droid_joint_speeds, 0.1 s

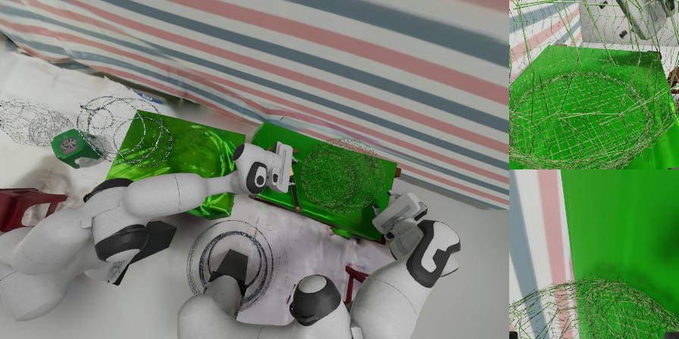R joints -53 61 7 -63 58 114 41, 613 -762 126, 68 49 -55, -63 1 -78, 78. L joints -37 64 -16 -62 -60 159 136, 592 -368 136, 16 -80 -58, -98 -20 1, 77. Camera 384 -265 900, 20 7 -98, 36 -93 0

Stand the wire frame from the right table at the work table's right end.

[0.13, 0.08, -0.10, 0.13, -0.16, -0.06, 0.39, 0.00, -0.09, 0.20, 0.09, 0.31, 0.12, -0.07, -0.20, 0.00]
